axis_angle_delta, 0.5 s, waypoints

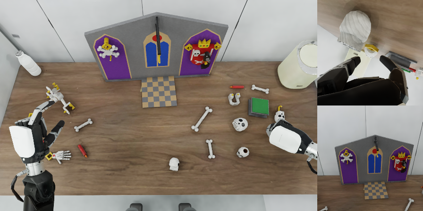R 417 -484 46, 79 -40 -47, 21 89 -40, 40, tips -10 124 180, -7 185 173, -12 129 110, -34 125 105, -51 127 109. L 398 317 231, 75 -58 -32, 45 9 89, 69, tips 58 110 171, 53 201 164, 41 131 105, 62 128 97, 78 128 96. Camera 149 0 849, 41 0 -91, -1 -100 0

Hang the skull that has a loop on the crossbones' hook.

right position: 3.6 -1.7 -2.2; rotation: -0.02 0.63 0.77 0.7; gripper: 4.7; index: 0.0 -0.1 0.0; middle: 0.0 0.0 0.0
left position: 0.0 -0.1 0.0; rotation: -0.20 0.69 -0.70 0.1; gripper: 7.6; thumb: 0.0 0.0 0.0; index: 0.0 0.0 0.0
